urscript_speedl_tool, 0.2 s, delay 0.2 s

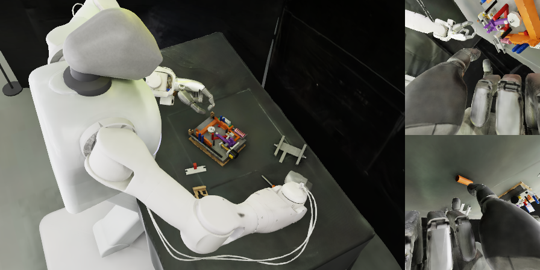R 297 1175 663, -12 96 27, -83 6 -55, 27, tips -49 -78 198, -45 -111 197, -27 -77 97, -8 -80 92, 11 -86 81. L 28 1072 933, 52 56 -65, 73 9 67, 15, tips -45 81 193, -45 104 192, -27 78 98, -5 79 94, 13 85 84. Camera 1223, 1 80 61, 100 -1 0

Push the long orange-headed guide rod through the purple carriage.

speedl(in_tool([0.006, 0.001, 0.048, 0.00, 0.00, 0.00]), a=5) # right
rq_move(188) # right
set_thumb([0.000, 0.000, 0.000]) # right
set_index([0.000, 0.000, 0.000]) # right
set_middle([0.000, 0.000, 0.000]) # right
set_ring([0.000, 0.000, 0.000]) # right
set_little([0.000, 0.000, 0.000]) # right
speedl(in_tool([0.000, 0.000, 0.000, 0.00, 0.00, 0.00]), a=5) # left
rq_move(209) # left
set_thumb([0.000, 0.000, 0.000]) # left
set_index([0.000, 0.000, 0.000]) # left
set_middle([0.000, 0.000, 0.000]) # left
set_ring([0.000, 0.000, 0.000]) # left
set_little([0.000, 0.000, 0.000]) # left
